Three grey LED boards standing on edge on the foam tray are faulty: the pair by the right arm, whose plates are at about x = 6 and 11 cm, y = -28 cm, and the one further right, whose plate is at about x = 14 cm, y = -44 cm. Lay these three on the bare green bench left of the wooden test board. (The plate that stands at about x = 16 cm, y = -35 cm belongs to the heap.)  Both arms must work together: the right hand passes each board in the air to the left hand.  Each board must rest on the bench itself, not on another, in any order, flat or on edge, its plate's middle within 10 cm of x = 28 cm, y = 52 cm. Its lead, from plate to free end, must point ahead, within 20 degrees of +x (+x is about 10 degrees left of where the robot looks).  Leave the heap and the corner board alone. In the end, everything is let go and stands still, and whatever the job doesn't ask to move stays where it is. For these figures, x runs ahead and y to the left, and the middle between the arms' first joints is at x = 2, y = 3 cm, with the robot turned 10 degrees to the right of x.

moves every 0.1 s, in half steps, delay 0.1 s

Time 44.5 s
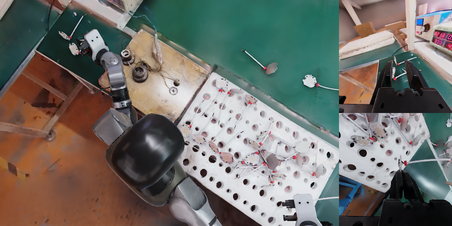C580 R602715216536588531590459512002e540671192 L417718361425517564566522572025e460722289

hold
hold
hold
R484500518511500504499 L514488502506506511500
R467498536522500508499 L528478503511514517500
R440496565542498515499 L559458507522530531500
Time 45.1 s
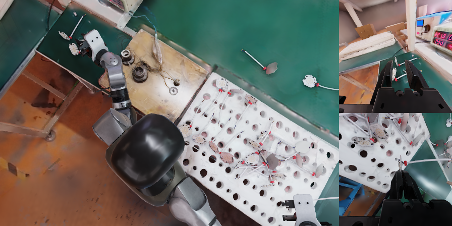C580 R601715217535587534591460509002e539673191 L417717361425514565566524571025e459722287

R424492588556496517499 L579442509528540539500
R413492599562494520499 L593432511533548545500
R412488605563492522499 L597430510534548547500
R416486610558492528499 L602436501534548547500
R417486614556490532499 L605440494534546547500
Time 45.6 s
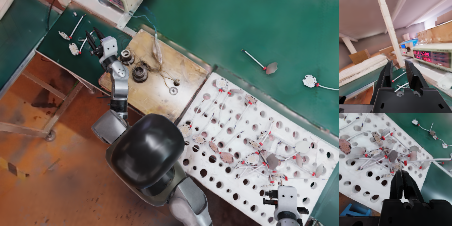C580 R585714235523569568596472496002e532681186 L433705362449478583576534555025e453723278

R421488616548486541499 L610448482536546546500
R424488616543484545499 L614452474536546546500
R428486615537482550499 L619460460536544546500
R428484615534482552499 L621464453537542544500
R430480611527480557499 L622470445537540544500
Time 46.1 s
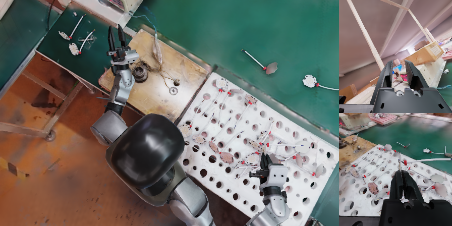C580 R571710261500542591600501499002e535689191 L458694358494445584577550538025e445722276

R429476610524478560499 L620476439536540546500
R428474605520476561499e543540571 L615482435536540548500
R430472601518476562499e538544580 L612486435536538548500
R427472601514476563499 L606490434534538547500
R427468598510474561499 L602494432533536548500
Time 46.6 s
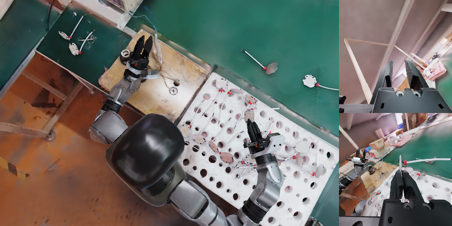C580 R558701286475516595590539517002e545698206 L485689345542432560566569531025e439719279

R421466597507474561499 L599494432533538548500
R420464596507474561499 L598498433531536549500
R426466587505476555499 L593500434531536549500
R432466579504476550499 L592500433531534549500
R447472559503480536499 L581500438527532545500
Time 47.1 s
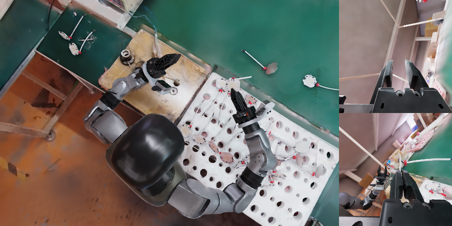C580 R544693307459493591561572534002e547704226 L508689329581446525545583533025e436716287

R455476546504484528499 L572500446524528540500
R470486524501490512499e487508536 L554500462516520530500
R476488511502492503499e490508523 L540498473513514523500
R486488501503494498499 L518496491506506511500
R488490501502496496499 L506492501
